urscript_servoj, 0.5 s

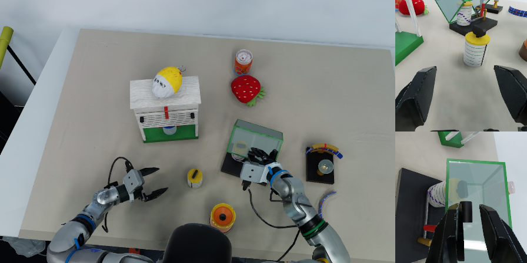R joints -42 -62 32 -20 6 24 33, 356 -125 126, 72 48 -50, 64 -16 75, 22. L joints -6 81 -36 2 -62 -29 -34, 276 140 73, 49 -84 -25, -86 -51 1, 63. Camera -34 12 1058, 44 3 -90, 7 -100 1
servoj([-0.7249, -1.0888, 0.5609, -0.3427, 0.0969, 0.4127, 0.5727]) # right
rq_move(186) # right
servoj([-0.1020, 1.4096, -0.6201, 0.0292, -1.0780, -0.5074, -0.5969]) # left
rq_move(60) # left

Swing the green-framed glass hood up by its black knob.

servoj([-1.3378, -0.8423, 0.7967, 0.3777, 0.0949, 0.5386, 1.0362]) # right
rq_move(63) # left
